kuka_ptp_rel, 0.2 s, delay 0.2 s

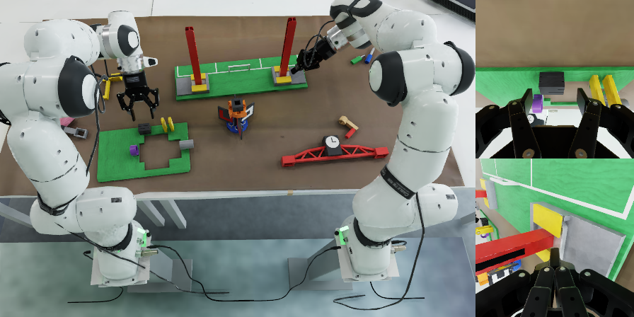R joints 2 32 -1 -101 52 108 -41, 596 -207 52, -20 74 -64, 16 -62 -77, 0. L joints 2 15 -11 -118 -6 95 -9, 394 349 58, -64 -8 -77, 11 -99 1, 64. Camera -249 16 1089, 42 0 -91, -2 -100 -1

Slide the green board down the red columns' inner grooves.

R: PTP_REL {A1 0.10, A2 -0.07, A3 -0.09, A4 -0.11, A5 0.06, A6 0.01, A7 -0.06}
L: PTP_REL {A1 -0.01, A2 0.00, A3 -0.04, A4 -0.08, A5 -0.04, A6 0.10, A7 -0.05}
L: GRIP(64.4)
